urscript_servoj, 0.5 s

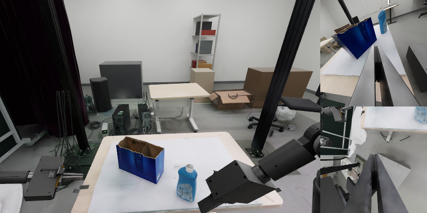R joints 153 -100 67 109 65 -122 -115, 388 -114 284, 6 64 -77, 33 -74 -59, 0. L joints -127 -59 109 -50 -109 80 111, 601 343 143, 26 -92 -30, -94 -17 -29, 0. Torso joints 456. Base. Head 0 24. Camera 137 1 685, 91 0 -42, 0 -100 0
servoj([2.6671, -1.7388, 1.1643, 1.9023, 1.1422, -2.1252, -2.0129]) # right
rq_move(255) # right
servoj([-2.2168, -1.0368, 1.8942, -0.8709, -1.8944, 1.3906, 1.9393]) # left
rq_move(255) # left
set_torso([0.456])
set_base([0.000, 0.000, 0.0000])
set_head([0.0001, 0.4269])

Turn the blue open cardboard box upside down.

set_base([0.025, 0.004, -0.0022])
